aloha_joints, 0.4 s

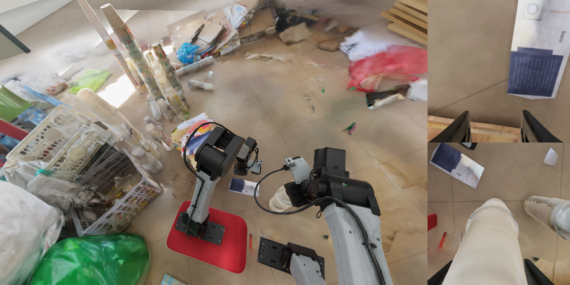R joints 1 64 53 -66 -8 -31, 208 -140 386, 22 15 -96, 55 -84 -1, 49. L joints -18 131 63 -22 -2 66, 325 73 116, 1 3 -100, -99 -11 -1, 41. Camera 35 -1 964, 43 28 -86, 29 -94 -16
[-0.311, 2.285, 1.094, -0.378, -0.035, 1.152, 0.41, 0.023, 1.118, 0.927, -1.158, -0.145, -0.535, 0.50]

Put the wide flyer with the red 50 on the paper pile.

[-0.359, 2.391, 1.053, -0.262, -0.008, 1.139, 0.42, 0.023, 1.118, 0.927, -1.158, -0.145, -0.535, 0.30]
